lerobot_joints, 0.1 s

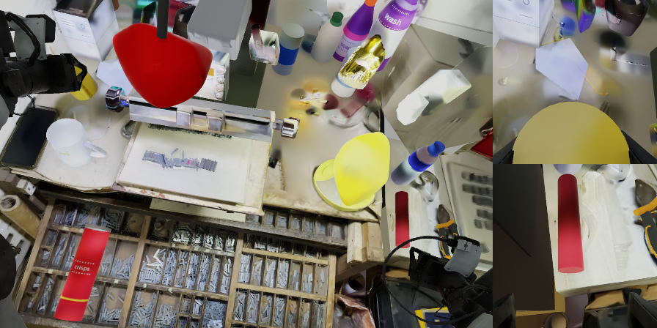R joints -30 121 62 12 -24 -19, 459 -416 10, 75 4 -66, 1 -100 -5, 75. L joints 30 120 106 -27 21 1, 533 463 201, 79 4 -62, 22 -95 22, 57. Camera 143 50 732, 50 2 -87, 26 -96 13
{"right_j1.pos": -29.7, "right_j2.pos": 120.7, "right_j3.pos": 62.0, "right_j4.pos": 12.2, "right_j5.pos": -24.1, "right_j6.pos": -19.4, "right_grip.pos": 76, "left_j1.pos": 30.0, "left_j2.pos": 119.9, "left_j3.pos": 105.8, "left_j4.pos": -27.1, "left_j5.pos": 20.8, "left_j6.pos": 1.0, "left_grip.pos": 58}

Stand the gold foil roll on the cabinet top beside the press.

{"right_j1.pos": -28.0, "right_j2.pos": 126.3, "right_j3.pos": 64.1, "right_j4.pos": 13.1, "right_j5.pos": -21.1, "right_j6.pos": -22.0, "right_grip.pos": 76, "left_j1.pos": 29.0, "left_j2.pos": 127.5, "left_j3.pos": 114.1, "left_j4.pos": -28.8, "left_j5.pos": 16.7, "left_j6.pos": 5.1, "left_grip.pos": 47}
